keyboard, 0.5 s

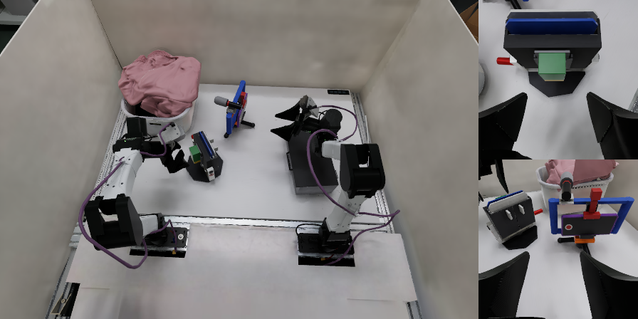R 159 781 596, -96 -6 28, 28 2 96, 70. L -191 828 476, 74 56 38, 47 -2 -88, 85. Camera 988, 2 87 48, 100 -2 0

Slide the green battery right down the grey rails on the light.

L> d14 f10 w17 i1 q1 x27
